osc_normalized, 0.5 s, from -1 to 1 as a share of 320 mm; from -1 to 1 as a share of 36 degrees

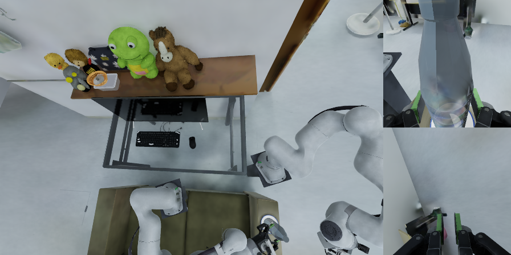R -478 -521 305, -50 -50 -71, 50 49 -71, 20. L -394 -227 164, 10 -93 -34, -99 -10 -4, 72. Camera 7 4 1332, 32 5 -94, -29 -95 -15

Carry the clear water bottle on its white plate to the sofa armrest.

[0.000, 0.000, 0.000, 0.000, 0.000, 0.000, 0.55, 0.001, -0.001, 0.000, 0.002, 0.003, -0.001, 0.24]
